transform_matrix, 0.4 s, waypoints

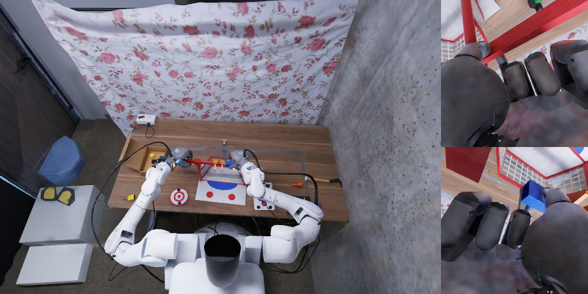R 509 -39 241, 9 25 -96, -99 14 -5, 16, tips -37 -149 233, -38 -174 234, -13 -139 139, 5 -144 129, 24 -149 124. L 527 187 235, 15 -26 -95, 99 8 13, 9, tips -50 159 220, -51 177 222, -25 148 130, -6 152 122, 13 163 111. Camera -184 -19 1426, 56 3 -82, 3 -100 -1
right matrix: -0.125 -0.988 0.086 0.509 -0.958 0.143 0.248 -0.039 -0.257 -0.051 -0.965 0.241; gripper: 0.016; thumb: -0.037 -0.149 0.233; index: -0.038 -0.174 0.234; middle: -0.013 -0.139 0.139; ring: 0.005 -0.144 0.129; little: 0.024 -0.149 0.124
left matrix: -0.045 0.988 0.146 0.527 0.961 0.083 -0.264 0.187 -0.273 0.128 -0.953 0.235; gripper: 0.009; thumb: -0.050 0.159 0.220; index: -0.051 0.177 0.222; middle: -0.025 0.148 0.130; ring: -0.006 0.152 0.122; little: 0.013 0.163 0.111

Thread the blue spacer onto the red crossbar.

right matrix: -0.130 -0.988 0.082 0.509 -0.956 0.146 0.254 -0.029 -0.263 -0.045 -0.964 0.241; gripper: 0.000
left matrix: -0.049 0.986 0.159 0.527 0.961 0.090 -0.262 0.188 -0.273 0.141 -0.952 0.235; gripper: 0.000; thumb: -0.050 0.158 0.220; index: -0.051 0.176 0.222
